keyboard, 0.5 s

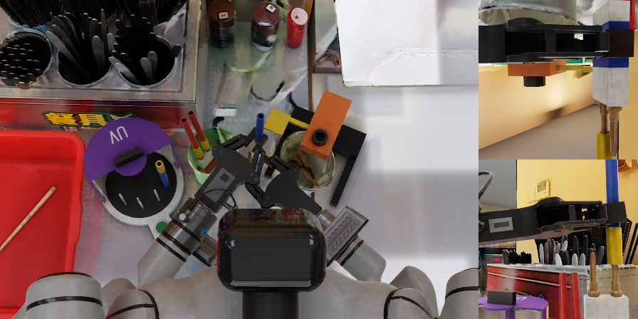R 29 1056 352, -73 0 69, 69 0 73, 37. L 29 938 361, 61 -13 78, -79 -1 61, 11. Camera 1220, 0 95 33, 100 0 0

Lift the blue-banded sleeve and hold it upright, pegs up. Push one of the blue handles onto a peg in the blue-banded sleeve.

R> f2 x37 L> f10 x11
